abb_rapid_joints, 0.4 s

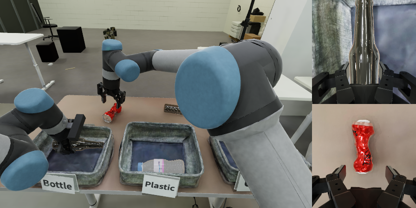R joints -144 -39 54 -113 -85 58, 590 213 107, 6 16 -98, -36 -92 -17, 70. L joints -219 -90 150 -165 -79 54, 390 327 41, 31 0 -95, -95 2 -31, 49. Camera -59 9 552, 83 -2 -56, -1 -100 2
T_ROB_R: MoveAbsJ [-143.8,-39.3,53.8,-113.0,-84.7,57.6], vmax, fine, tool0;
T_ROB_R: g_MoveTo 69.9;
T_ROB_L: MoveAbsJ [-219.5,-89.9,149.8,-164.5,-78.9,53.6], vmax, fine, tool0;
T_ROB_L: g_MoveTo 48.8;

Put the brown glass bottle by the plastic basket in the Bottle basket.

T_ROB_R: MoveAbsJ [-143.8,-38.8,53.7,-113.6,-84.6,57.7], vmax, fine, tool0;
T_ROB_L: MoveAbsJ [-219.2,-89.5,150.0,-164.9,-78.9,53.8], vmax, fine, tool0;
T_ROB_L: g_MoveTo 8.7;
